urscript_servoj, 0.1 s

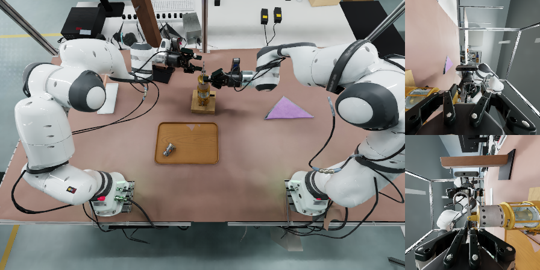R joints 32 25 -1 -117 117 109 -55, 492 8 276, 2 100 -1, -1 -1 -100, 5. L joints -23 41 3 -90 -97 94 39, 577 31 295, -23 -97 2, 3 2 100, 68. Camera -53 17 935, 35 1 -94, -1 -100 -1
servoj([0.5516, 0.4297, -0.0212, -2.0480, 2.0433, 1.8952, -0.9630]) # right
rq_move(239) # right
servoj([-0.4068, 0.7099, 0.0587, -1.5763, -1.6891, 1.6407, 0.6829]) # left
rq_move(59) # left

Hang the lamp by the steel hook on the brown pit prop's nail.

rq_move(255) # right
servoj([-0.4262, 0.6691, 0.0548, -1.6299, -1.7038, 1.6794, 0.7237]) # left
rq_move(58) # left
